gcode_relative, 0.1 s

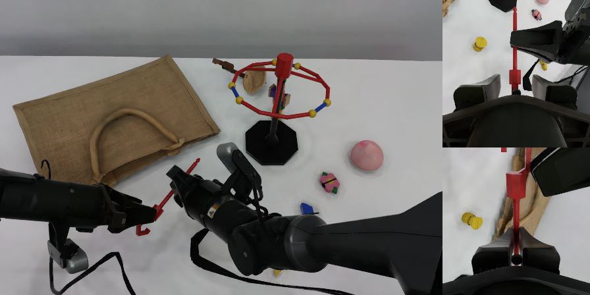R 285 92 139, 62 57 -54, 24 51 82, 6. L 232 151 151, 20 -72 -67, -53 -65 55, 44. Camera 4 1 698, 54 4 -84, 3 -100 -2

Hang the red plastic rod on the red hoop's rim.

T1 G91 G1 X0.0 Y0.0 Z0.0 A0.0 B0.0 C0.0 S0.0
T2 G91 G1 X0.7 Y-2.2 Z-2.2 A0.0 B0.0 C0.0 S45.2
